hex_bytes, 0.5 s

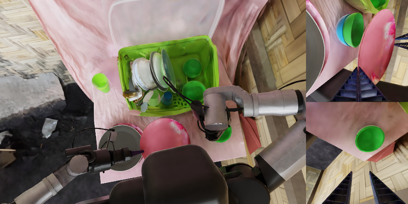R 285 858 82, 28 95 -15, 63 -6 78, 40. L -51 932 7, 85 47 25, 45 -88 14, 3. Camera 1076, 0 97 25, 100 0 0

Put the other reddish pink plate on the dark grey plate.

89C7D899D74782182F9C18B166A5858237B480EFFF
